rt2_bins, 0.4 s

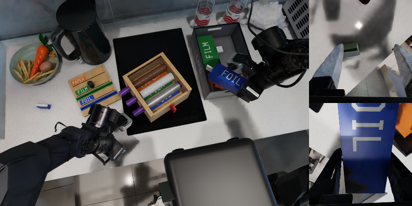R 312 -296 162, 9 6 -99, 60 -80 1, 46. L 259 154 64, 3 -14 -99, -82 -56 5, 61. Camera 162 40 743, 29 -7 -96, -24 -97 0

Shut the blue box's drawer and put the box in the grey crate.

0 159 112 121 119 120 88 255 133 154 126 151 133 155 99
